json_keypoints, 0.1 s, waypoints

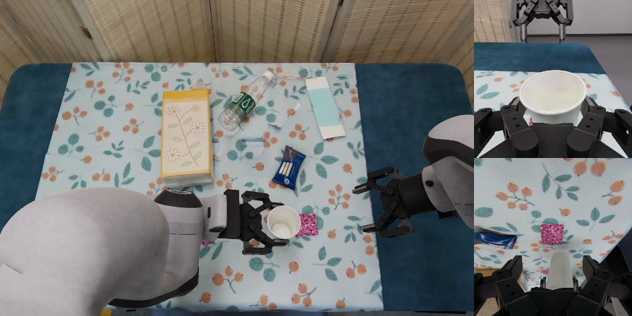R 393 -279 140, -3 62 -78, -100 -4 0, 75. L 368 -104 109, 1 -94 -35, -100 0 0, 67. Camera 201 -12 870, 40 1 -92, -1 -100 -1
{"right": {"points": [396.6, -353.8, 233.7, 440.7, -276.7, 139.9, 345.5, -280.9, 140.1]}, "left": {"points": [367.1, 8.0, 151.2, 324.2, -104.6, 108.9, 411.4, -104.2, 109.3]}}

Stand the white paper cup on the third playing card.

{"right": {"points": [396.3, -354.0, 233.7, 440.7, -276.9, 140.2, 345.4, -280.5, 140.5]}, "left": {"points": [391.3, -51.8, 128.0, 351.9, -166.2, 87.1, 438.8, -163.0, 87.0]}}
